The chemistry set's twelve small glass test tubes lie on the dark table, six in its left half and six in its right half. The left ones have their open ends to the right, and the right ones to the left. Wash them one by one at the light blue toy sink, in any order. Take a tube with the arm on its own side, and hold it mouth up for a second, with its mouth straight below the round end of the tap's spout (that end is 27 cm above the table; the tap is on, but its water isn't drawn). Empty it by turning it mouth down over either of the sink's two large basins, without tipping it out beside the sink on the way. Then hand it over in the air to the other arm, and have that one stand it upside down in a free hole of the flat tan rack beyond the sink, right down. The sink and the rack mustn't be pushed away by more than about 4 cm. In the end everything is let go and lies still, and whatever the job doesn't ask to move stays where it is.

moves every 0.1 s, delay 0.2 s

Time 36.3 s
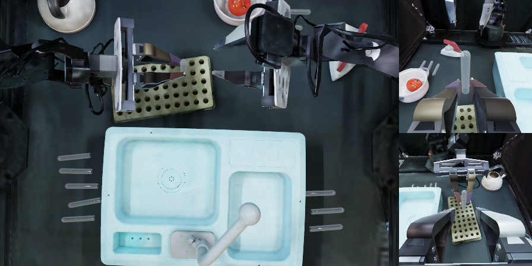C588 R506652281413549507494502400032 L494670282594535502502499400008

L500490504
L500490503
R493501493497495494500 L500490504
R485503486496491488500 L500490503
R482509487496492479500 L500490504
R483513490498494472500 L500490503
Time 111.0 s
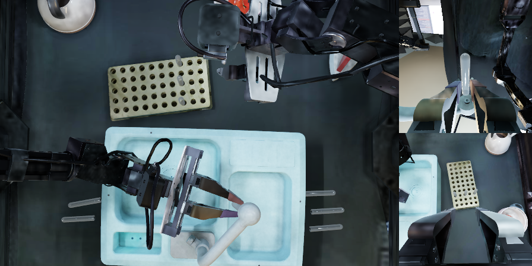C588 R508651282446584505494502400031 L518660222594480471529498596008

R500502500 L499501498
R500502500 L499501498
R500502500 L499501498
R500502500 L499501498
R500502500 L499501498
R500502500 L499501498
R500502500
R500502500
R500502500
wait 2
L479501505506498501493
L458500511513496502493
L446496516525494500493
L443497519534493499493
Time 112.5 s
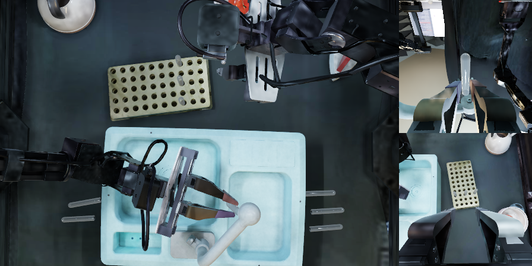C588 R508651282446584504494502400031 L511662222594484471528492596008

L455499519544493497493
L467501518551494495492
L476502516556496493492
L480502515558497492492
L482503514559499492492
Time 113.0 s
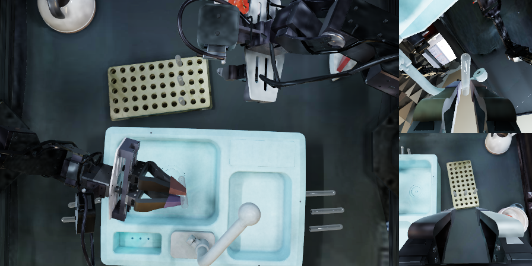C588 R508651282446584504494502400031 L493661227596497471518428567008

L483504513559500492492
L487504510559503491492
L490504507558505491492
L494504504558508491493
L497504501558510491493
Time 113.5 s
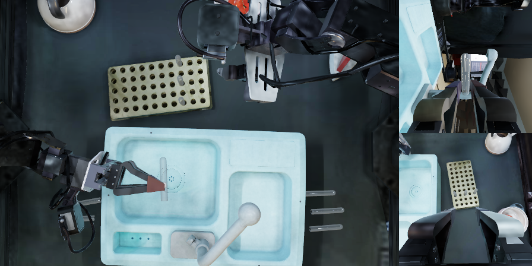C588 R508651282446584504494502400031 L486663230595509470502403477008

L500503503558511490493
L502500504557512489493
L503499508553511489493
L504498510549510490493
L505498510539508492493
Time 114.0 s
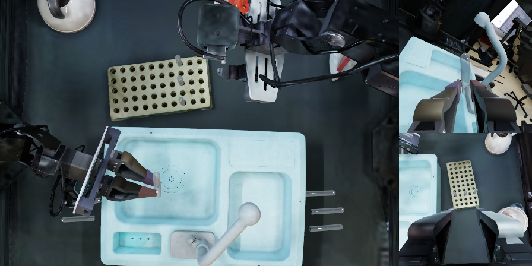C588 R508651282446584504494502400031 L483665230591523466477460411008

L504498510530506494493
L504497508516503496493
L504497506507500498493
L504497505
L504497504
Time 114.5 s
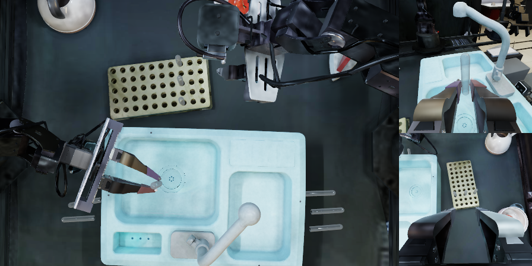C588 R508651282446584504494502400031 L483666233590529467465500406008

L504497503
L504497503
L503497520500495500493
L502498538501491502493
L504499559501486503493
L507499568502484503493
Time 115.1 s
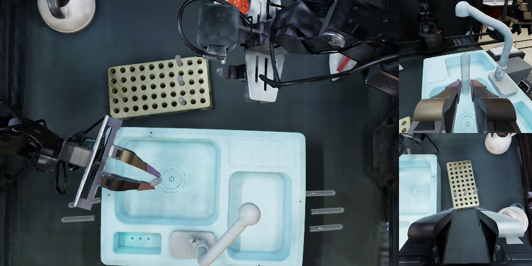C588 R508651282446584504494502400031 L483666238591531471469500405008

L515499571502484502493
L521499570501485501493
R490502500 L524500570500486500493
R480504501 L525502571499486500493
R473504501 L519502558500489500493
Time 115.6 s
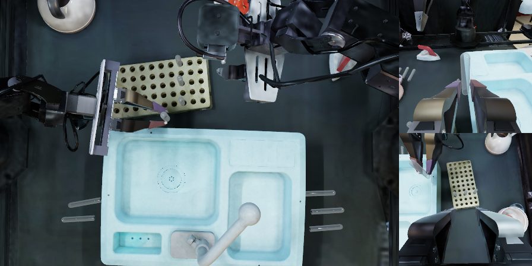C588 R507652282447584504494501400031 L489666266594534492491501400008

R469502498 L513502544500491499493
R472501498 L508500525500495499493
R474500498 L505499514
R480498499 L503498507
R484497498 L502497506
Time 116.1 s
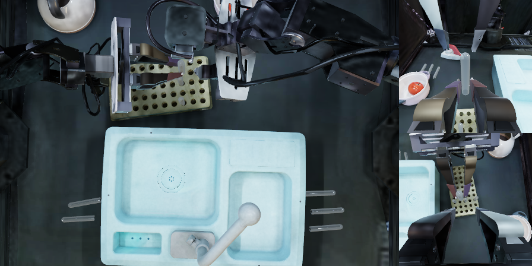C588 R497655283447585504494501400031 L494667282594534502502501400008

R490495498501500501494 L502497506
R494495497501500501494 L502497506
R496494497 L502497506
R496494497 L502497506
R497494498 L501499505
